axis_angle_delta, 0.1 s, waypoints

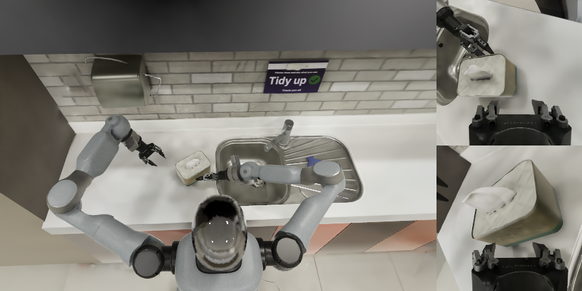R 453 71 46, 19 80 -56, 40 -59 -71, 69. L 498 269 157, -5 -48 -87, -51 77 -39, 57. Camera -193 17 1281, 57 -3 -82, -4 -100 1

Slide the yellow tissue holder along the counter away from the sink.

right position: 3.2 3.3 0.2; rotation: 0.08 0.06 -0.99 6.6; gripper: 7.0
left position: 0.0 0.0 0.0; rotation: -0.76 -0.59 -0.27 0.1; gripper: 5.7
